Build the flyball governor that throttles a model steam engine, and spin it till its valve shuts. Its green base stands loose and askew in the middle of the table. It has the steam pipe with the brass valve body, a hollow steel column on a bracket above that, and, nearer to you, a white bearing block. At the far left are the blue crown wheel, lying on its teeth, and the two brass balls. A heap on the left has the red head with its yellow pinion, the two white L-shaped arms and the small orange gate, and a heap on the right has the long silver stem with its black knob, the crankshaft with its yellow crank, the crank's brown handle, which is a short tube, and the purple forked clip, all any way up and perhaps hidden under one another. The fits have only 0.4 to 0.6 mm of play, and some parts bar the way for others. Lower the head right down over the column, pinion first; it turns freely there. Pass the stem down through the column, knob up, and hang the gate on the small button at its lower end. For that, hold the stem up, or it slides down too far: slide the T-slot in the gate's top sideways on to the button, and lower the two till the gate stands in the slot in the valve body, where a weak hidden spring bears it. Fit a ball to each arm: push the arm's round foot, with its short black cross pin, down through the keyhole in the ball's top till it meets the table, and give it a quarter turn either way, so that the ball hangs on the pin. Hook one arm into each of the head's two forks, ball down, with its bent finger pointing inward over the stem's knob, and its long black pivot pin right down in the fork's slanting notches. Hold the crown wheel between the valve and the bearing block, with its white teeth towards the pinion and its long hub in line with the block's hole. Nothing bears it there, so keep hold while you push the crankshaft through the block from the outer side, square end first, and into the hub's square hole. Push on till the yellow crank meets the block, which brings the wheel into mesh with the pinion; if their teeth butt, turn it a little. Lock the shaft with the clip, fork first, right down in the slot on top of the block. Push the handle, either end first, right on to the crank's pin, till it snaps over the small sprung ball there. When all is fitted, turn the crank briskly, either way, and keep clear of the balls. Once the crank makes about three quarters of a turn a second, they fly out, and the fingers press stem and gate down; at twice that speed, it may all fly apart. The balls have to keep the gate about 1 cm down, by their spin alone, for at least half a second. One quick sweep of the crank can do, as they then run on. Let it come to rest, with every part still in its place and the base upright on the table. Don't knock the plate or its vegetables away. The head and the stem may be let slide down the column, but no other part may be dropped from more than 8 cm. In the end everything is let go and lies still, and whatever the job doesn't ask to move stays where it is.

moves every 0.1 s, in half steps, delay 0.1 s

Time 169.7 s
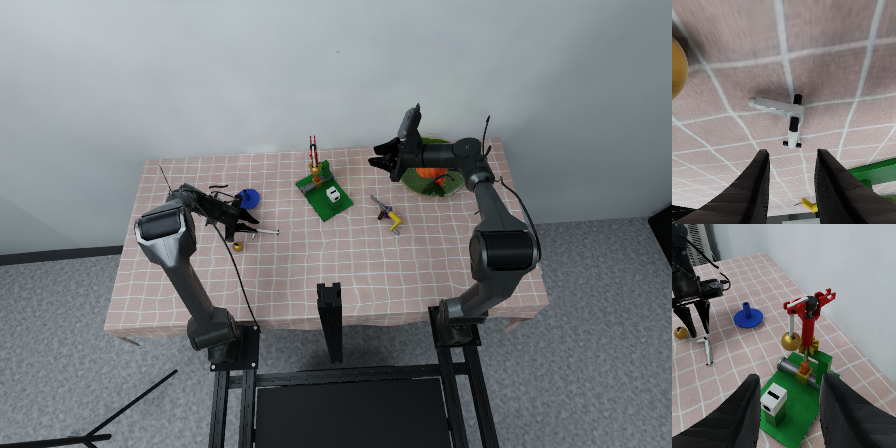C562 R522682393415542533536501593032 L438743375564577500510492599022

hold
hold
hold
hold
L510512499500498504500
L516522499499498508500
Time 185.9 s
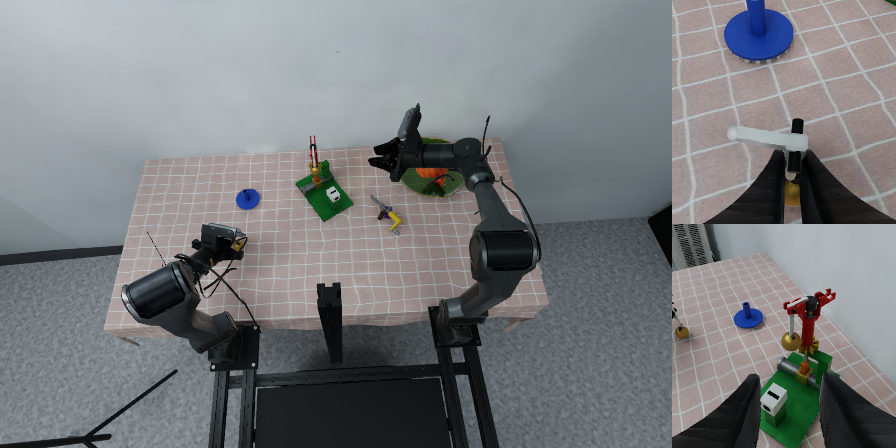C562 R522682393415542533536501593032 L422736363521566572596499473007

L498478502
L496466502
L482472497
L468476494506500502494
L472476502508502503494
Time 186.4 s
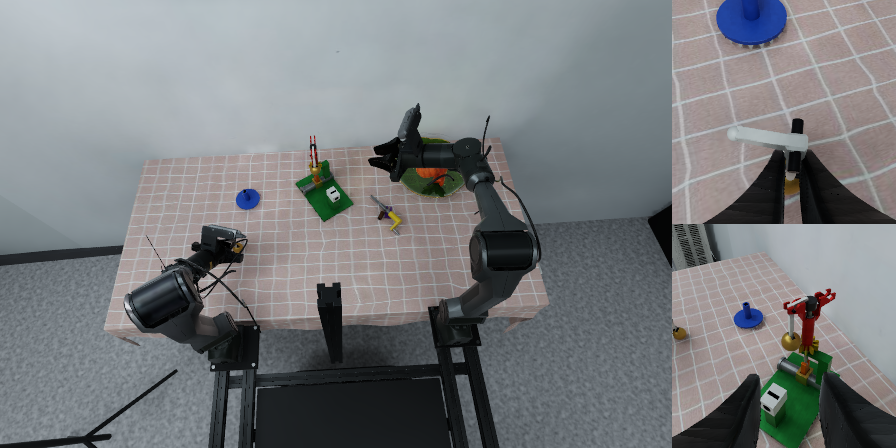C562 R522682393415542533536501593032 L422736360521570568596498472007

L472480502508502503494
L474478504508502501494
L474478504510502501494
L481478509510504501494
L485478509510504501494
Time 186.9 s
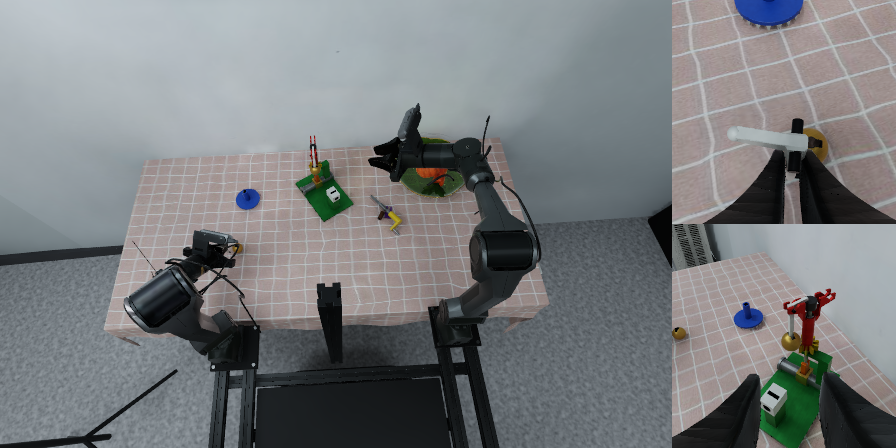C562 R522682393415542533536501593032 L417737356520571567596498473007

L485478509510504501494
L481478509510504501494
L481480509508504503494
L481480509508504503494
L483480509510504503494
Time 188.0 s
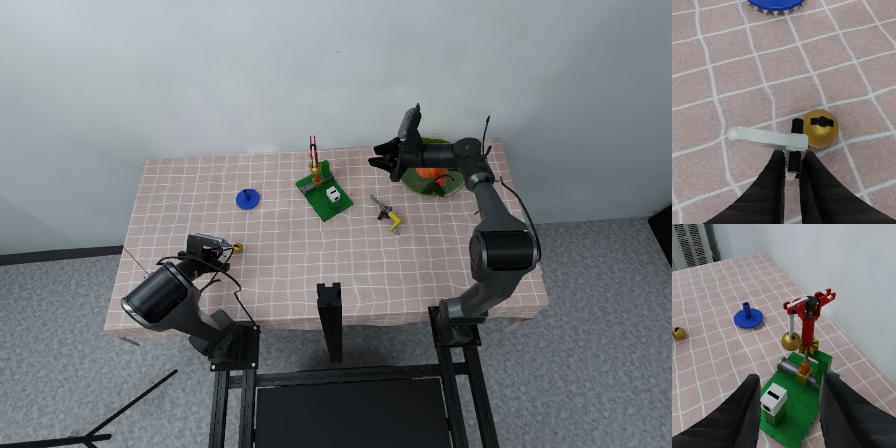C562 R522682393415542533536501593032 L414738354521572566596498472007

L495478514510502501494
L497484510508502501494
L498490506
L498496502
hold
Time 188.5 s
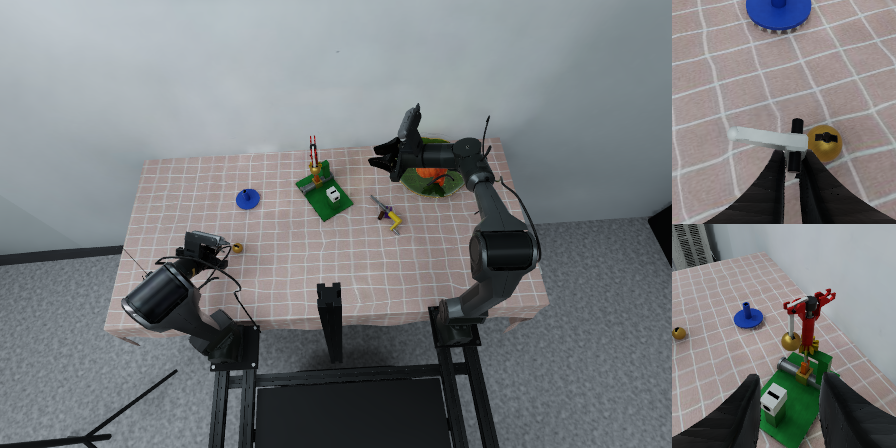C562 R522682393415542533536501593032 L413735356522569569596499471007

hold
hold
hold
L517500507500498500494
L535498515
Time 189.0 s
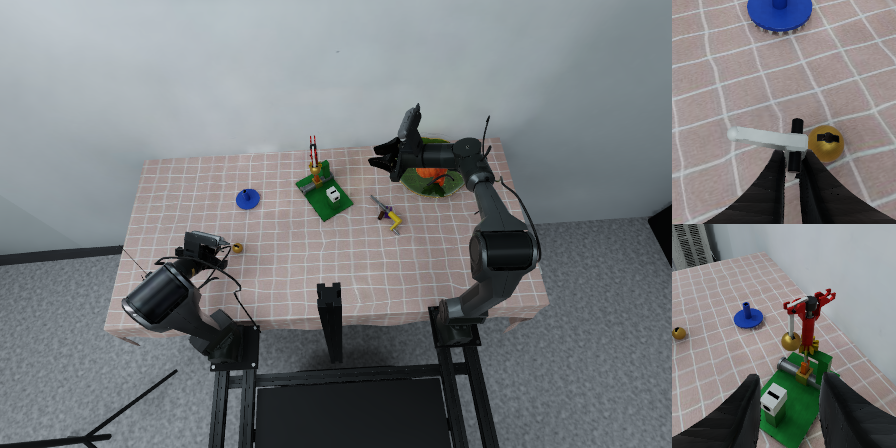C562 R522682393415542533536501593032 L413735356522568570596500470007

L543500517498494498494
L541506513496492498494
L531508508496490496494
L524510504494492498494
L518512501494494500494
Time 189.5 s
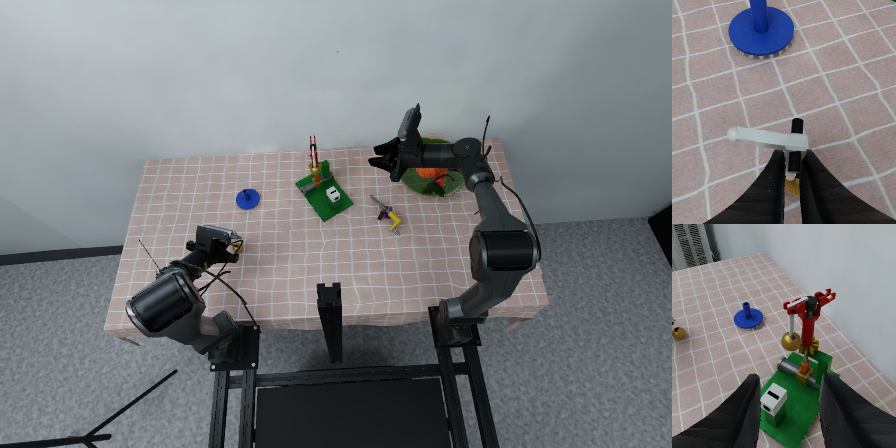C562 R522682393415542533536501593032 L421733360521567571596500471007

L512512497494496500494
L504514494494496500494
L501514492496496500494
L501514492
L501516492
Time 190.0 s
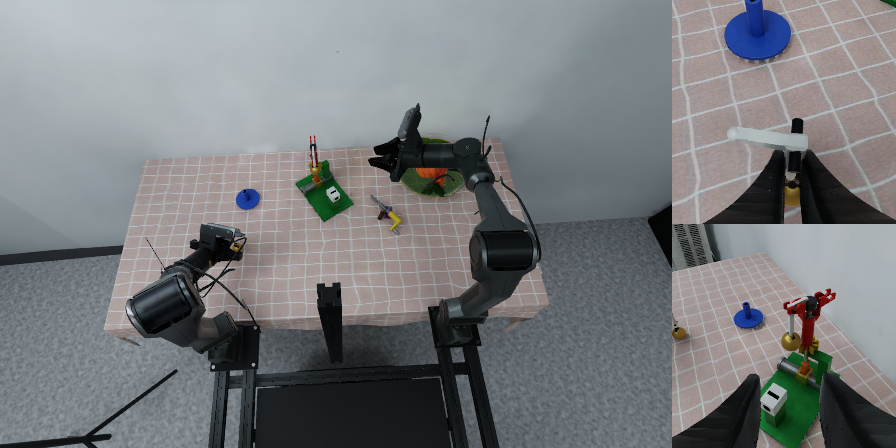C562 R522682393415542533536501593032 L422733361520567571596500473007

L503516492494498500494
L505518490494498498494
L505520490492498497494
L503518492494498500494
L500516494
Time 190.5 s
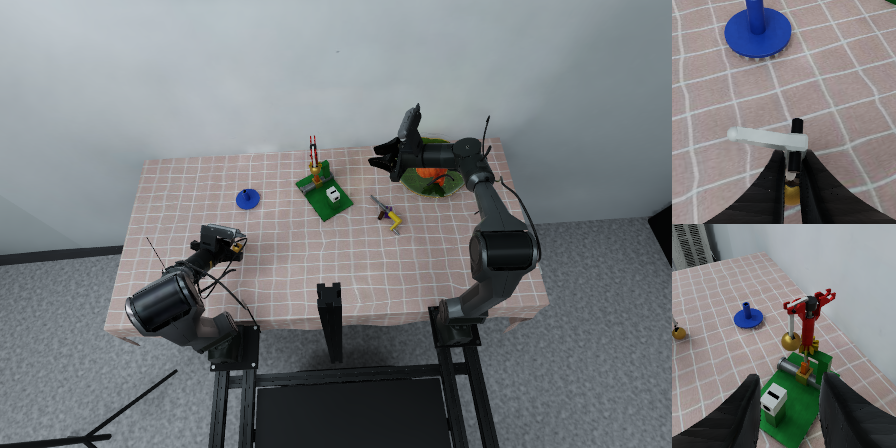C562 R522682393415542533536501593032 L423734361520567571596500473007

L500518494
L501518492
L501518492
L500518494
L502518494
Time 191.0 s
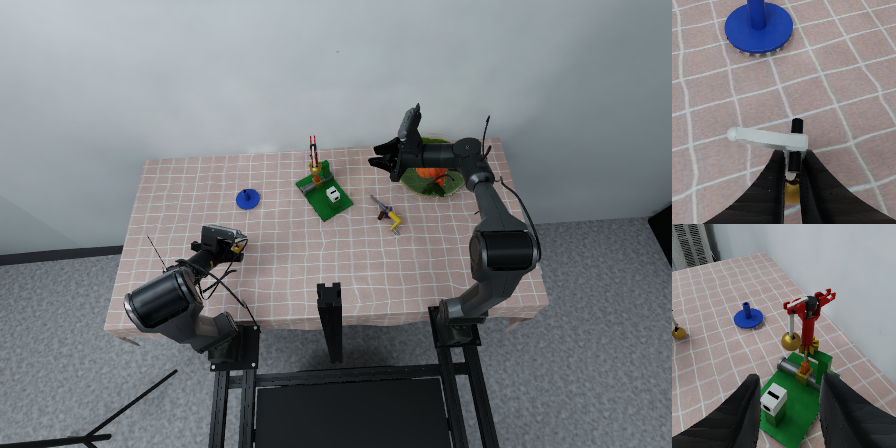C562 R522682393415542533536501593032 L422736361519568571596501473007

L502516494
L502516494
L505516492
L505516490
L505516490494500498494
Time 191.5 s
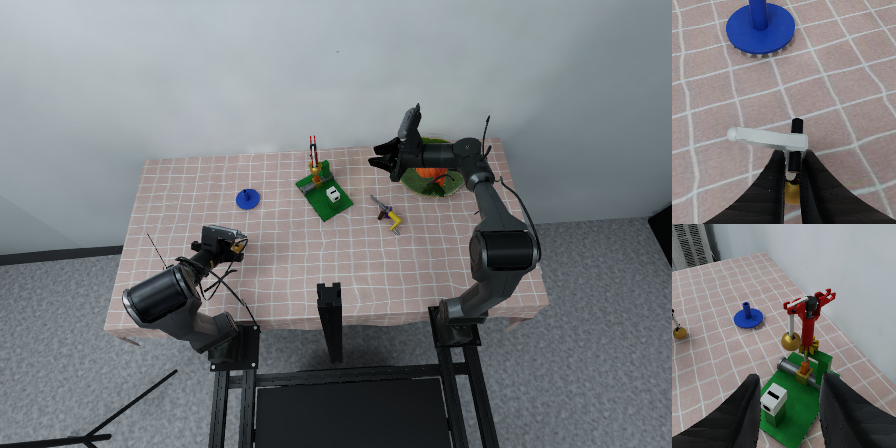C562 R522682393415542533536501593032 L422736362519567572596501474007

L505516490494500498494
L505516488494500498494
L503516488494500498494
L503516488492500497494
L503514488492500497494
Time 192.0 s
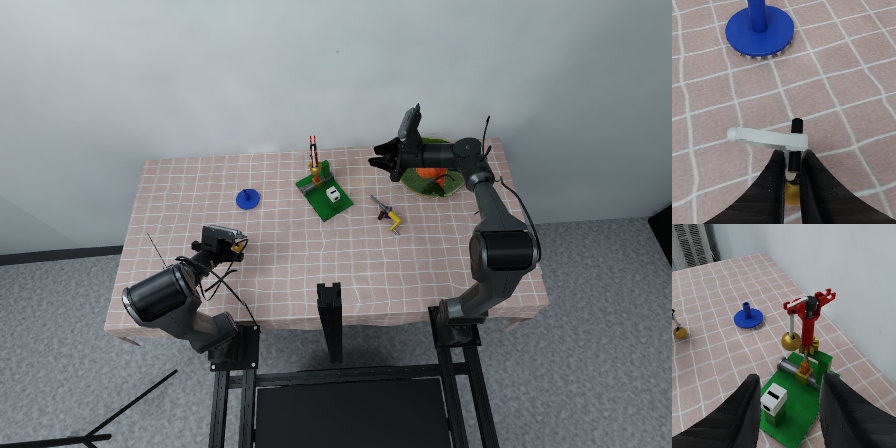C562 R522682393415542533536501593032 L422736362519566572596501473006

L503514488492500499494
L501512490
L503512490
L503514490
L503514490494500500494
L503512490
L503512490
L501510492
L501508492
L500508494
L500508494
L500508494
L500506496
L500504496
L500502498
hold
L500504498
L500504498
L500502498
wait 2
L500504498
L500500498
L500496498
L498492500
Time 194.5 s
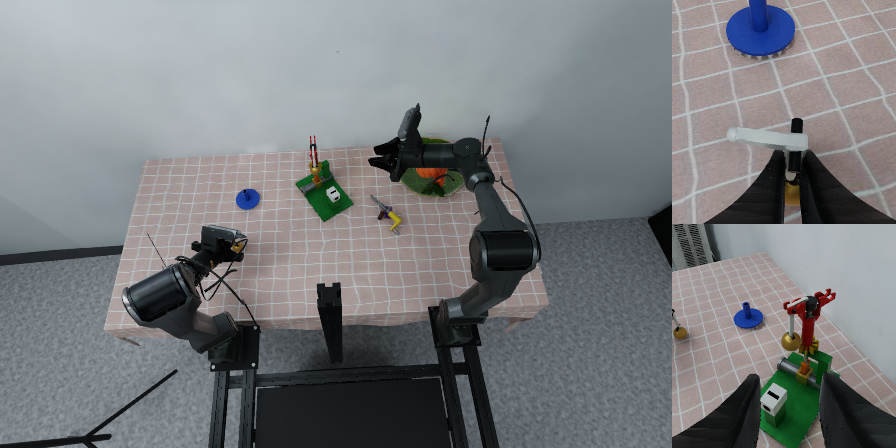C562 R522682393415542533536501593032 L422736362520566572597500474006

L498492498500500500494
L496484498
L496472498
L505476492500500502494
L514476495506502502494
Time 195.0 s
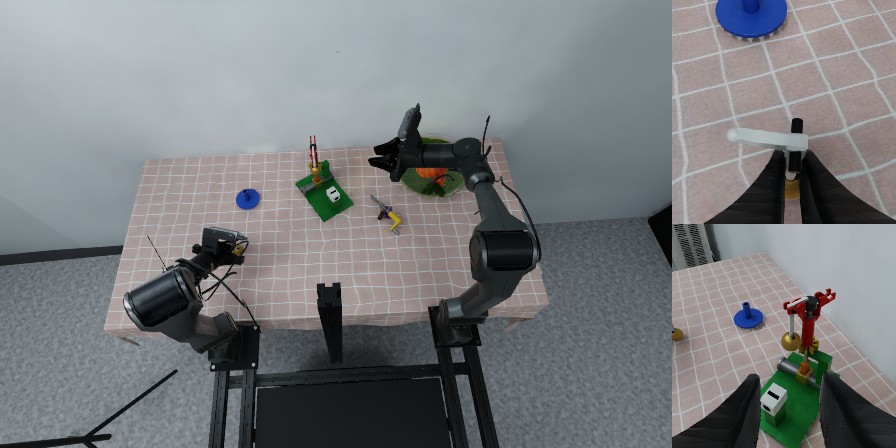C562 R522682393415542533536501593032 L423737358520571567596498473006

L516480495508502503494
L512478503510502501494
L509476509512502501494
L509474511512502501494
L511476509512502501494
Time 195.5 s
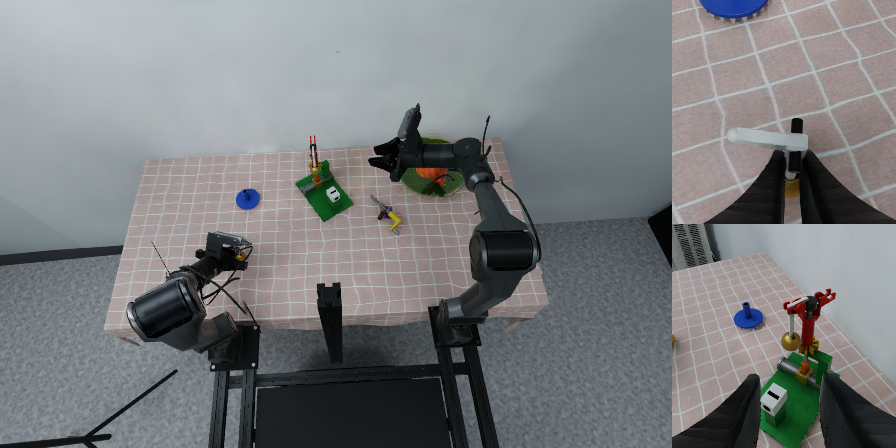C562 R522682393415542533536501593032 L426738355521573565596499471006

L512478507512502501494
L512478507510502501494
L512480505510502501494
L507480509510502501494
L503480510510500499494
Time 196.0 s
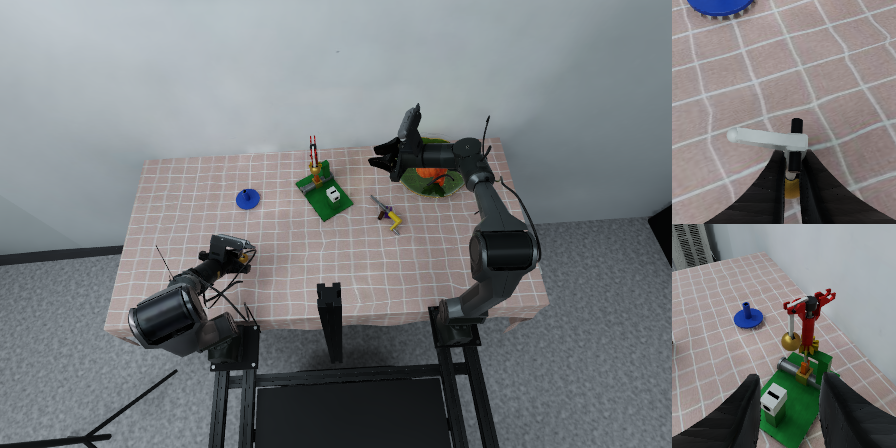C562 R522682393415542533536501593032 L428738353521573565595500469006

L501480512510500499494
L501480514510500499494
L501480514510500499494
L501480514510500501494
L501480512510500499494
L501482514508500499494
L501484512508500499494
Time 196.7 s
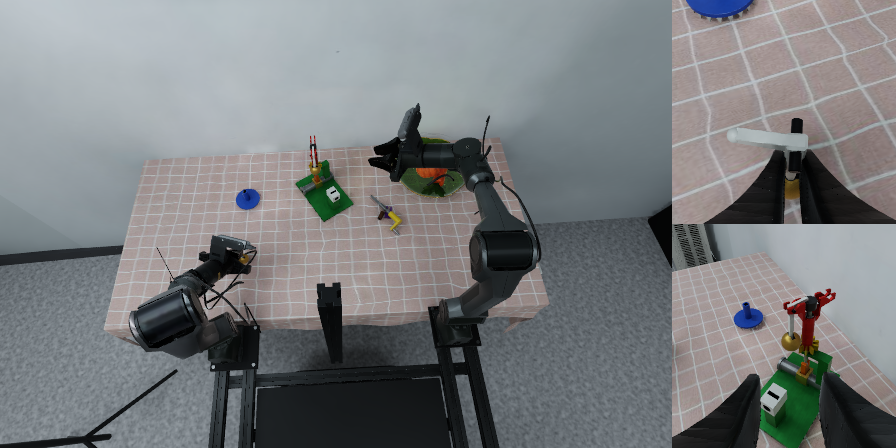C562 R522682393415542533536501593032 L429738353521573566595500470006

L501486512
L499490510
L500494506
L500496504
L498496504
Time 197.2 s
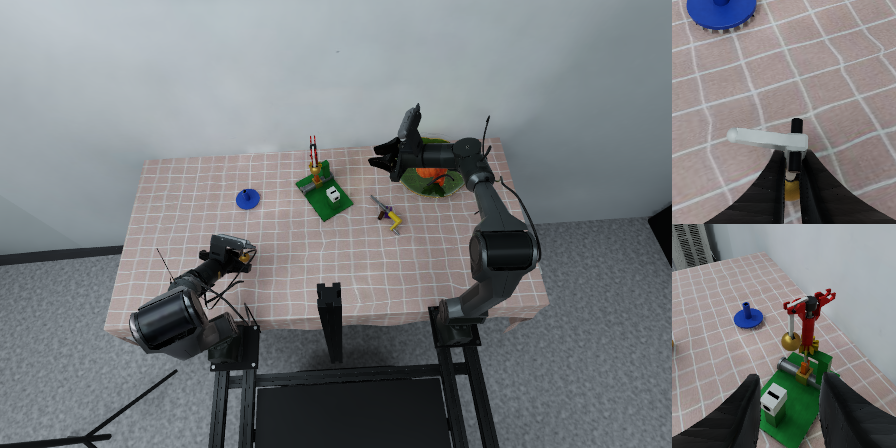C562 R522682393415542533536501593032 L429737354522571567595500470006

L498498504
hold
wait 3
L500502498
L498504498
L498506498500498500494
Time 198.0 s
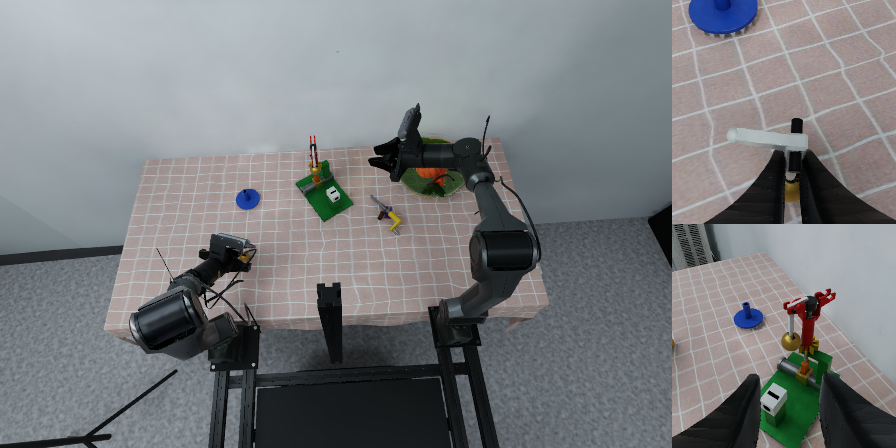C562 R522682393415542533536501593032 L429736354522570568595501469006

L500506498502498498494
L500510496
L503512490
L503514488498496496494
L503516486498496496494
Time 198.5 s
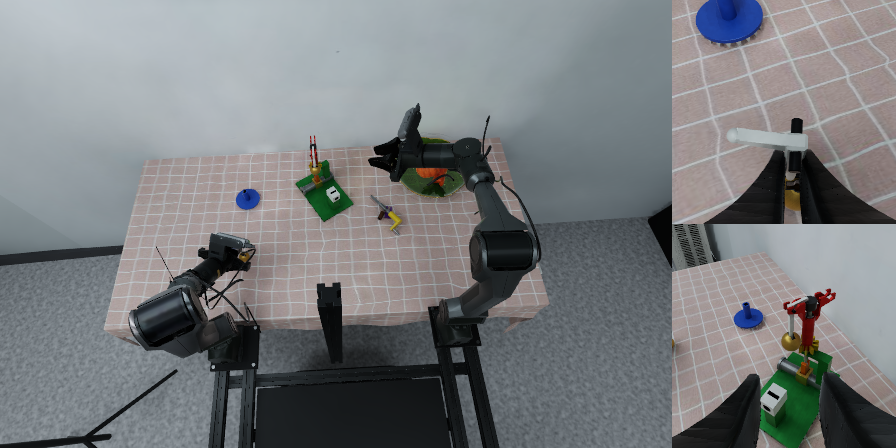C562 R522682393415542533536501593032 L428736355521568570595502470006

L503518488
L503520490
L505522488
L507524487494500498494
L507522485492500497494
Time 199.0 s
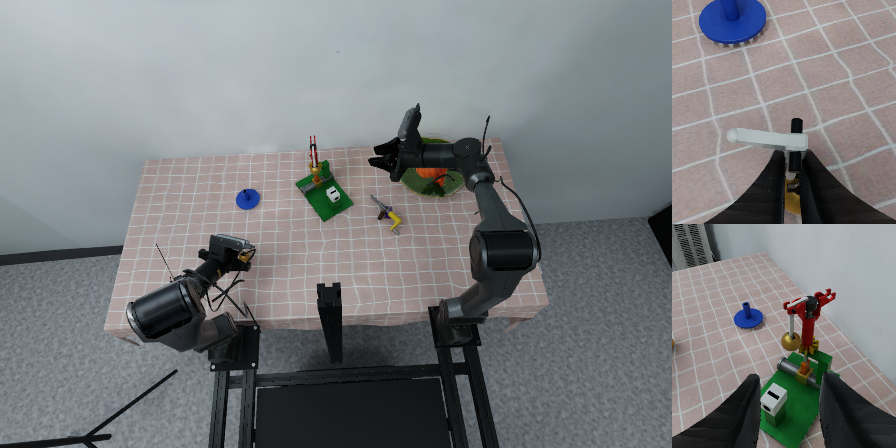C562 R522682393415542533536501593032 L428737356520566572596502471006

L507520483492500497494
L505518482492500497494
L505518482492500497494
L507518483492500497494
L507518483492500497494
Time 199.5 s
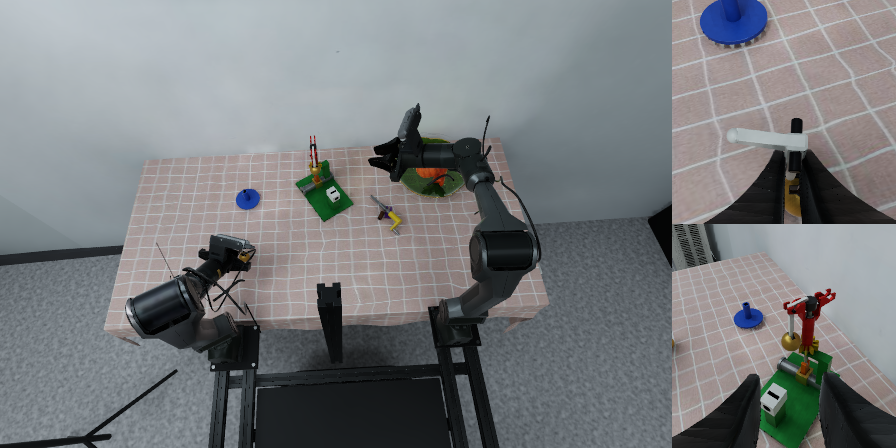C562 R522682393415542533536501593032 L428737356521566572596502471006

L505516484492500497494
L503512488494500500494
L500504496
hold
hold
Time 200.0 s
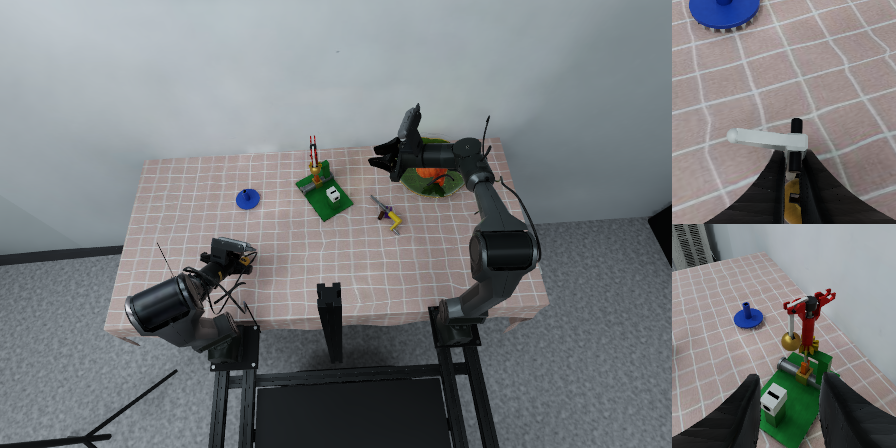C562 R522682393415542533536501593032 L429739354521568570596500471006

hold
hold
hold
hold
hold
